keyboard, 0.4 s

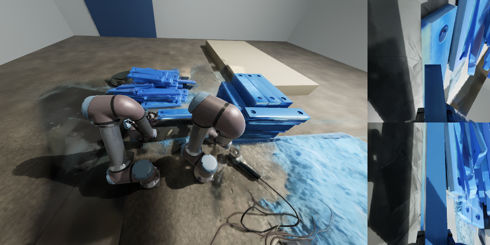R 172 765 720, -39 56 73, -6 -81 59, 26. L -215 772 695, 67 40 62, -6 -81 59, 26. Camera 893, 3 77 64, 100 -4 0

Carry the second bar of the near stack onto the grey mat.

R> a6 f14 w3 x26 L> a6 f14 w3 x26
